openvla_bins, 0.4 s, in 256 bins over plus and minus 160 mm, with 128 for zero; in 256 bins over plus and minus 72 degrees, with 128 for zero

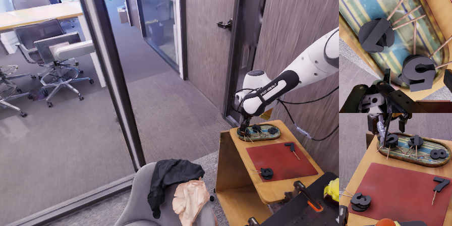R 407 89 1092, 10 77 63, -51 59 -63, 78. Camera 839, -10 -76 -64

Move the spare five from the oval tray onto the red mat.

128 128 128 128 128 128 224
